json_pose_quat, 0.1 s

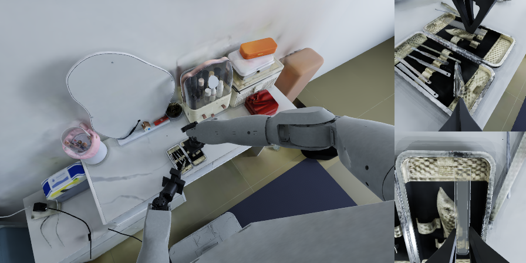R 520 -152 22, 4 0 -100, 8 -100 0, 13. L 444 -27 23, 54 -69 -48, -79 -62 0, 0. Base. Head -28 62. Camera 181 27 966, 40 -22 -89, -49 -87 0
{"right": {"position": [0.520, -0.152, 0.022], "rotation": [0.000, -0.999, -0.040, -0.021], "gripper": 0.013}, "left": {"position": [0.444, -0.027, 0.023], "rotation": [0.224, 0.774, -0.377, 0.458], "gripper": 0.000}, "base": [0.000, 0.000, 0.000], "head": [-0.489, 1.083]}

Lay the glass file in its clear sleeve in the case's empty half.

{"right": {"position": [0.520, -0.153, 0.022], "rotation": [-0.001, -0.999, -0.039, -0.020], "gripper": 0.000}, "left": {"position": [0.443, -0.026, 0.021], "rotation": [0.222, 0.777, -0.375, 0.454]}, "base": [0.000, 0.000, -0.001]}
